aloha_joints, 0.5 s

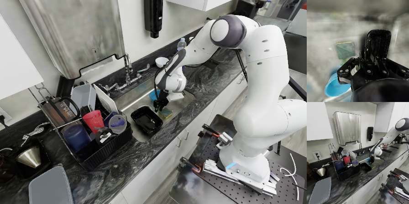R joints -41 45 23 -122 18 159 -26, 526 -96 -63, 8 37 -93, 24 90 38, 40. Camera 123 495 782, 41 -54 -73, -80 -60 0
[-0.709, 0.779, 0.401, -2.135, 0.306, 2.780, -0.462, 0.46]

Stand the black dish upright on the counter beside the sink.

[-0.741, 0.832, 0.431, -2.085, 0.323, 2.763, -0.500, 0.47]
